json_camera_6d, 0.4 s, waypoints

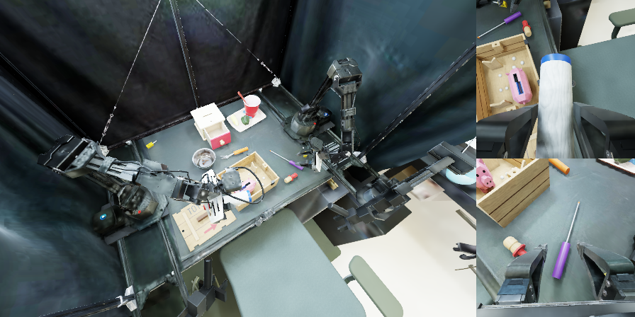R 297 3 897, -76 12 64, 28 -83 49, 45. L -24 137 594, 56 30 77, 26 82 -51, 39. Camera 837, 0 -52 -85
{"right": {"position": [0.297, 0.003, 0.897], "rotation": [-0.584, -0.548, -0.599, 0.277, -0.828, 0.487], "gripper": 0.045}, "left": {"position": [-0.024, 0.137, 0.594], "rotation": [0.784, -0.490, -0.381, 0.262, 0.818, -0.512], "gripper": 0.039}}

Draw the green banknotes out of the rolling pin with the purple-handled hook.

{"right": {"position": [0.298, 0.006, 0.909], "rotation": [-0.551, -0.621, -0.557, 0.396, -0.782, 0.481], "gripper": 0.046}, "left": {"position": [-0.024, 0.137, 0.593], "rotation": [0.783, -0.492, -0.382, 0.264, 0.818, -0.512], "gripper": 0.000}}
